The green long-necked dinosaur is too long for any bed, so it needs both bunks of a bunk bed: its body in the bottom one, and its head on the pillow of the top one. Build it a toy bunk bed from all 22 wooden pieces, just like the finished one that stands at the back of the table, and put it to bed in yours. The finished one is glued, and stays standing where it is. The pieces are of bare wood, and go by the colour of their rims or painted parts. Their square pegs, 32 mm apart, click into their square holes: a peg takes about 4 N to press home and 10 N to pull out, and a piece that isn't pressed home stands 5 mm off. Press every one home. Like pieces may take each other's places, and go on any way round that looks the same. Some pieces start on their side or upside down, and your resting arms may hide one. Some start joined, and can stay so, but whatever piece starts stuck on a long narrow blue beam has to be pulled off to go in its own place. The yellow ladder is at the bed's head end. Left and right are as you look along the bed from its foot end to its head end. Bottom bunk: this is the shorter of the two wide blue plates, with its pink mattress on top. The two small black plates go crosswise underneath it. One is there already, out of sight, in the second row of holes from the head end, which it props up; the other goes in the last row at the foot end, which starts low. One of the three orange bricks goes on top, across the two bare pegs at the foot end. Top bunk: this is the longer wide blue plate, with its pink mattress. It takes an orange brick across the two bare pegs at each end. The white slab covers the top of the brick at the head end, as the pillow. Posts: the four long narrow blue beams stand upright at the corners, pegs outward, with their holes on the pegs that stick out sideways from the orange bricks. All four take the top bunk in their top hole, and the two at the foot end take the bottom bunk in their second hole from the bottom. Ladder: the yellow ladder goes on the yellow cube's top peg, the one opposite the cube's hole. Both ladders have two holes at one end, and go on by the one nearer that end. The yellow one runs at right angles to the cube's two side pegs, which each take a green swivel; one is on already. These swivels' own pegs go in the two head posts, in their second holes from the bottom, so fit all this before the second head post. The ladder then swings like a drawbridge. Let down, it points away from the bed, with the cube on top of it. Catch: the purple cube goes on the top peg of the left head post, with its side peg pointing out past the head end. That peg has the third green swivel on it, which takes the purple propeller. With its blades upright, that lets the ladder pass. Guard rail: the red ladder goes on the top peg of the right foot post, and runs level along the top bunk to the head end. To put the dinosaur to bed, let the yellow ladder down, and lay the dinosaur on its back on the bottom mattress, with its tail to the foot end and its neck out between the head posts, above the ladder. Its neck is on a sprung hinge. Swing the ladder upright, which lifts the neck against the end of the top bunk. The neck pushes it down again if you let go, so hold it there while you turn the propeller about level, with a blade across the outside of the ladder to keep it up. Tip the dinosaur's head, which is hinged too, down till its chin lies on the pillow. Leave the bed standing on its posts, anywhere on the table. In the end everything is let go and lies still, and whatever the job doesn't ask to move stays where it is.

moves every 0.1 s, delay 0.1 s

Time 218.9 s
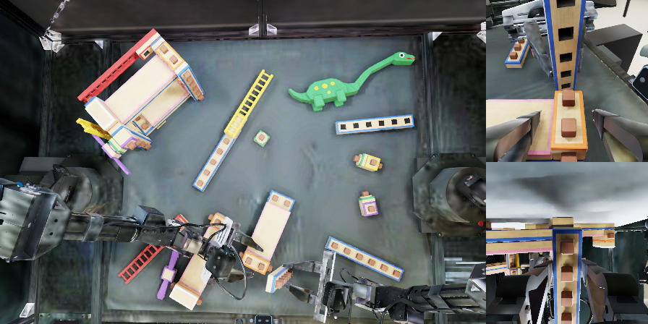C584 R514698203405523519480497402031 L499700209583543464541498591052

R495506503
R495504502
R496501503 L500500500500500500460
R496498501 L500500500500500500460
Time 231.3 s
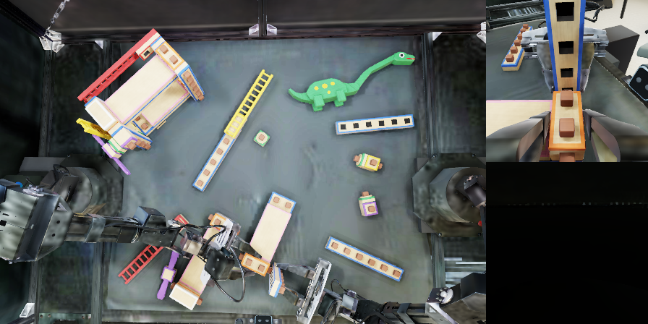C584 R510701202409501540460498409031 L499700208583542462542497591031

R498501506503502501490 L500503503
R498502507503501500490 L500503503
R498502507 L500503503
R498502507 L500503503
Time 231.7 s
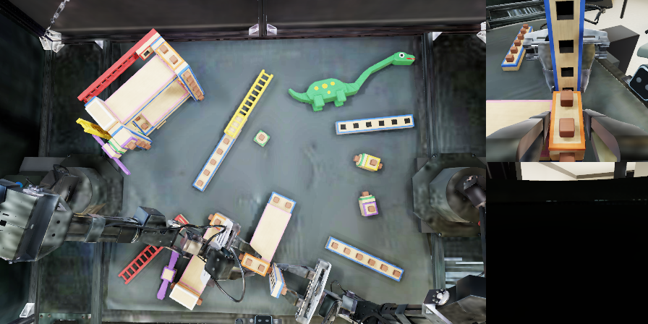C584 R510701202409499541459498409031 L499700208583542462542497591031

R498501506 L500503503
R498501506 L500503503
R498502507 L500503503
R498502507 L500503503
R498501506 L500503503
R500501504 L500502503
R502501502 L500501502
R504501501 L501500502
R505500499 L501500502
R507500497500500500490 L501500503
R507500495 L501500503
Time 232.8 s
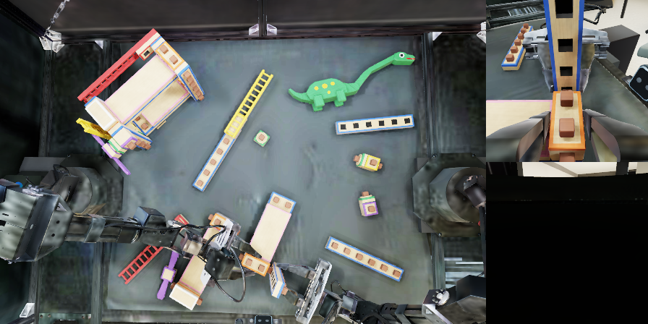C584 R510701203409499542458499409031 L499700208583542463542498591031

R507500494 L500500503
R506500495 L500500503
R505500496 L501500503
R504500497 L501500502
